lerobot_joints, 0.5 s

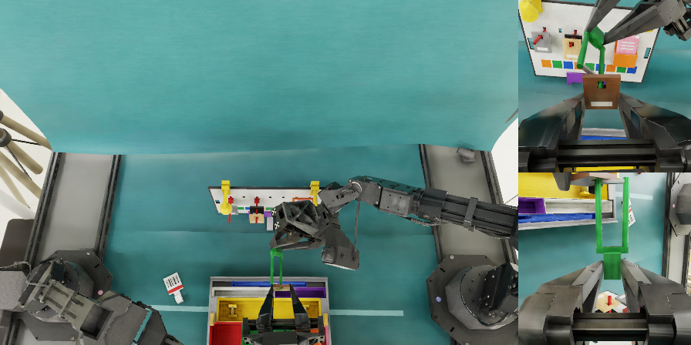R joints -25 0 22 50 48 -149, 78 -24 204, -32 63 -71, 2 75 66, 15. L joints -23 47 -26 71 107 -121, -5 -29 171, 98 1 -19, 3 -100 9, 30. Camera -147 -4 1031, 42 3 -91, 2 -100 -2
{"right_j1.pos": -24.7, "right_j2.pos": 0.3, "right_j3.pos": 22.2, "right_j4.pos": 50.0, "right_j5.pos": 47.6, "right_j6.pos": -149.4, "right_grip.pos": 25, "left_j1.pos": -22.6, "left_j2.pos": 47.0, "left_j3.pos": -25.7, "left_j4.pos": 70.8, "left_j5.pos": 106.9, "left_j6.pos": -121.5, "left_grip.pos": 49}

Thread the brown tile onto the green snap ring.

{"right_j1.pos": -24.7, "right_j2.pos": 0.3, "right_j3.pos": 22.2, "right_j4.pos": 50.2, "right_j5.pos": 47.4, "right_j6.pos": -149.4, "right_grip.pos": 0, "left_j1.pos": -19.9, "left_j2.pos": 44.7, "left_j3.pos": -21.4, "left_j4.pos": 71.5, "left_j5.pos": 103.8, "left_j6.pos": -122.8, "left_grip.pos": 30}
